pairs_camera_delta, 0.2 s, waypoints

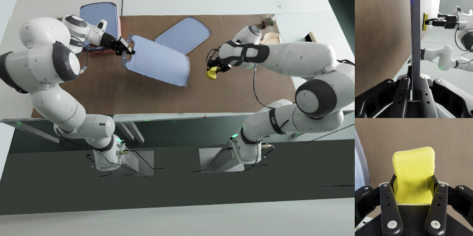R 204 -279 1125, -39 29 88, 91 25 32, 51. L -243 -354 1033, 89 36 27, 39 -30 -87, 9. Camera 1041, 1 -36 -93

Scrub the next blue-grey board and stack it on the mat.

R: position x=+35 y=-11 z=-4 rotation rx=-0.3 ry=+0.2 rz=-0.9 grip=-40 | L: position x=+117 y=-114 z=+82 rotation rx=+2.3 ry=-0.5 rz=-31.3 grip=-9
